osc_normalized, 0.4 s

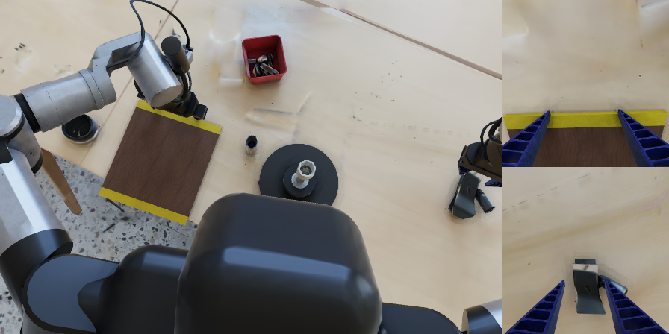R 342 -474 52, 0 -10 -99, -32 -94 10, 56. L 417 219 13, 12 -3 -99, -19 -98 0, 91. Camera 92 -1 983, 21 3 -98, 14 -99 0

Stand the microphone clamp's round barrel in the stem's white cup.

[0.006, -0.014, -0.104, 0.000, 0.000, 0.000, -0.09, 0.000, 0.000, 0.000, 0.000, 0.000, 0.000, -0.75]
